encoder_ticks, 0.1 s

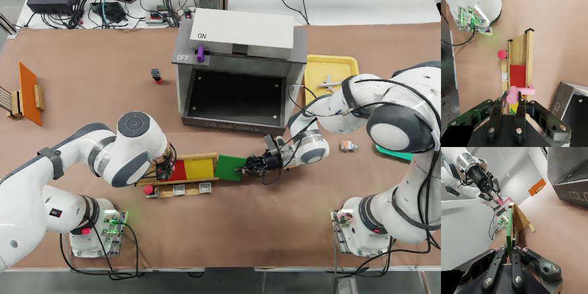R joints 41 27 5 -149 123 103 -142, 168 -45 80, -22 96 -17, 79 7 -61, 7. L joints -19 -42 -49 -158 -36 124 -134, 150 204 207, 0 -1 -100, 100 8 -1, 26. Camera -88 16 1042, 35 1 -94, 0 -100 -1
2511,2359,2101,348,3446,3215,437,7,1836,1575,1485,249,1636,3461,527,26

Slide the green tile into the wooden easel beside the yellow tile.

2521,2336,2101,356,3425,3261,477,0,1844,1594,1469,247,1634,3482,526,0
